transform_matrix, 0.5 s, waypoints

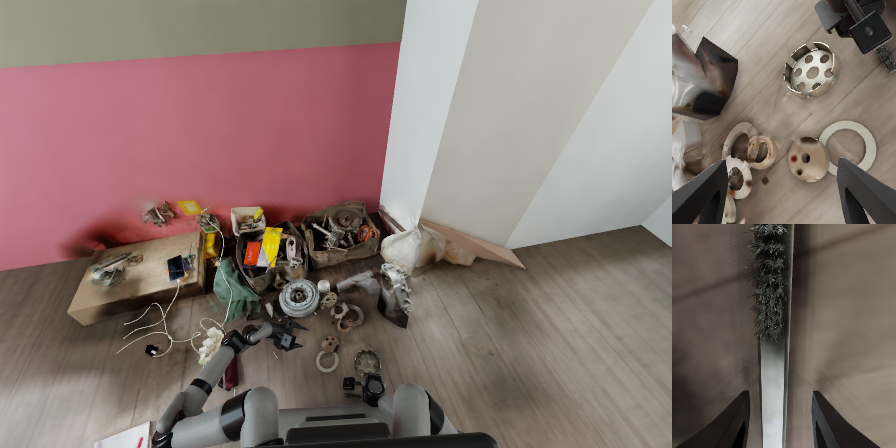R 250 -147 18, -10 2 -100, 98 -19 -10, 33. L 393 102 280, -1 -83 -56, -76 37 -53, 57. Camera -98 11 1354, 71 -5 -71, -7 -100 0
right matrix: 0.194 0.976 -0.098 0.250 0.981 -0.193 0.017 -0.147 -0.002 -0.099 -0.995 0.018; gripper: 0.033
left matrix: -0.649 -0.761 -0.007 0.393 -0.422 0.368 -0.829 0.102 0.633 -0.534 -0.560 0.280; gripper: 0.057

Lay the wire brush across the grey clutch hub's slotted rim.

right matrix: 0.194 0.976 -0.098 0.247 0.981 -0.193 0.017 -0.147 -0.002 -0.099 -0.995 0.016; gripper: 0.000
left matrix: -0.649 -0.761 -0.007 0.393 -0.421 0.367 -0.829 0.102 0.634 -0.535 -0.559 0.280
